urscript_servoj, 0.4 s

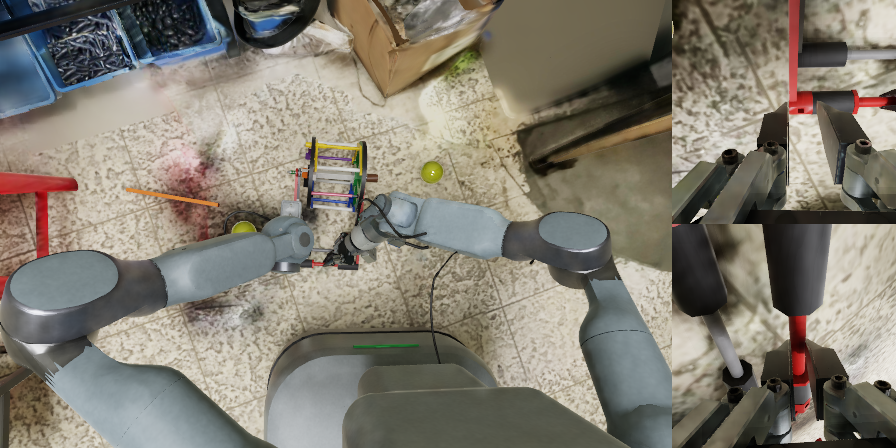R joints -12 81 -85 60 -116 23 34, 229 138 47, -43 53 -73, -85 5 53, 10. L joints -9 -39 96 -104 -136 21 -45, 264 226 115, -10 -1 -99, -7 -100 2, 19. Camera 293 200 1105, 5 -9 -100, -1 -100 9
servoj([-0.2014, 1.4191, -1.4798, 1.0435, -2.0268, 0.3935, 0.5991]) # right
rq_move(230) # right
servoj([-0.1527, -0.6824, 1.6734, -1.8216, -2.3668, 0.3580, -0.7779]) # left
rq_move(208) # left

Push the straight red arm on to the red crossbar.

servoj([-0.2335, 1.4156, -1.4609, 1.0378, -2.0723, 0.3776, 0.5563]) # right
rq_move(255) # right
servoj([-0.1516, -0.6809, 1.6717, -1.8268, -2.3696, 0.3579, -0.7849]) # left
rq_move(209) # left
